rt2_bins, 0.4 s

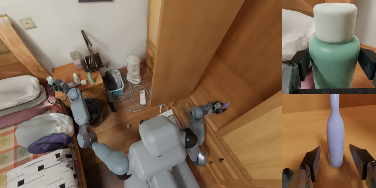R 102 -709 555, -13 -97 -22, -99 14 0, 47. L 856 545 646, 80 58 -18, 58 -81 0, 63. Camera -100 143 1632, 47 -21 -86, -40 -92 0

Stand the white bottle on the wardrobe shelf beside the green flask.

0 128 128 128 128 128 128 135 127 127 127 128 128 127 198
